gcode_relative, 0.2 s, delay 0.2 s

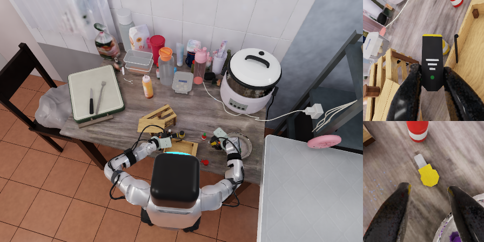R 362 -213 43, 38 37 -85, 70 -71 0, 41. L 354 59 108, 64 -58 -50, -72 -25 -64, 24. Camera -176 -20 1191, 51 1 -86, 6 -100 2

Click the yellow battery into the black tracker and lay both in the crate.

T1 G91 G1 X0.0 Y0.0 Z0.0 A0.0 B0.0 C0.0 S41.5
T2 G91 G1 X0.2 Y-0.1 Z0.6 A0.0 B0.0 C0.0 S0.0
